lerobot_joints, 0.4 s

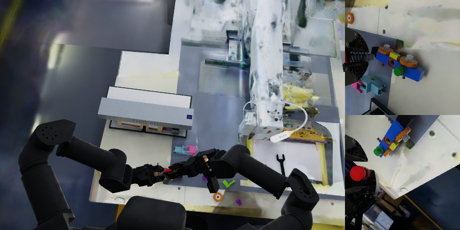R joints -56 -53 81 -110 93 -43 -13, 298 -18 165, -12 76 -64, -69 40 60, 44. L joints -97 35 -135 -129 -97 -23 -31, 292 16 141, 26 -45 -85, 95 29 14, 16. Camera 62 -41 1441, 37 2 -93, 9 -100 1
{"right_j1.pos": -56.1, "right_j2.pos": -53.2, "right_j3.pos": 81.4, "right_j4.pos": -109.6, "right_j5.pos": 92.6, "right_j6.pos": -43.2, "right_j7.pos": -13.5, "right_grip.pos": 41, "left_j1.pos": -97.1, "left_j2.pos": 34.8, "left_j3.pos": -134.8, "left_j4.pos": -129.1, "left_j5.pos": -96.6, "left_j6.pos": -22.6, "left_j7.pos": -31.5, "left_grip.pos": 15}

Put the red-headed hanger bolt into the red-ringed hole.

{"right_j1.pos": -55.9, "right_j2.pos": -53.3, "right_j3.pos": 81.4, "right_j4.pos": -109.6, "right_j5.pos": 92.6, "right_j6.pos": -42.8, "right_j7.pos": -13.2, "right_grip.pos": 0, "left_j1.pos": -97.1, "left_j2.pos": 34.8, "left_j3.pos": -134.8, "left_j4.pos": -129.2, "left_j5.pos": -96.6, "left_j6.pos": -22.6, "left_j7.pos": -31.5, "left_grip.pos": 0}
